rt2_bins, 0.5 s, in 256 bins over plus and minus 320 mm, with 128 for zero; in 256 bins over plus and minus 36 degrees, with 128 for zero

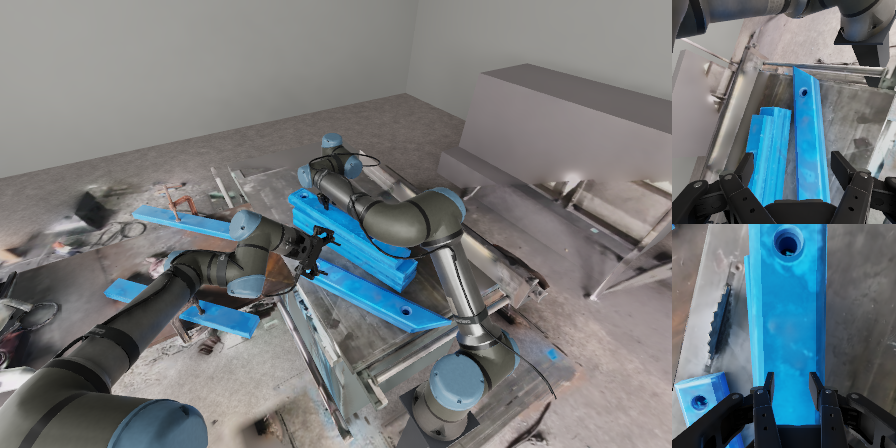R 807 -417 174, 8 1 -100, 34 -94 2, 43. L 406 -236 311, -6 -72 -69, -41 65 -64, 88. Camera -154 29 993, 67 -33 -66, -44 -90 0

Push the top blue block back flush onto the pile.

0 139 132 128 132 113 123 255 124 136 134 128 128 128 1
